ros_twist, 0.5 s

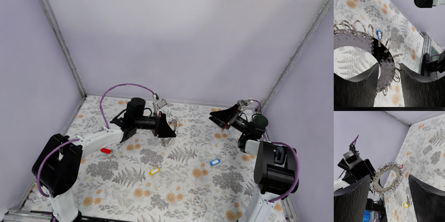R 471 -220 227, 55 83 9, 39 -16 -91, 66. L 363 -39 211, 21 -95 -25, -73 -32 60, 34. Camera -87 -32 847, 67 4 -74, 9 -100 3

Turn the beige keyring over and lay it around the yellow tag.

right_twist: {linear: {x: 0.001, y: -0.002, z: 0.000}, angular: {x: 0.00, y: 0.00, z: 0.00}}
right_gripper: {position: 0.066}
left_twist: {linear: {x: -0.076, y: 0.015, z: -0.100}, angular: {x: 0.71, y: -0.03, z: 0.00}}
left_gripper: {position: 0.000}
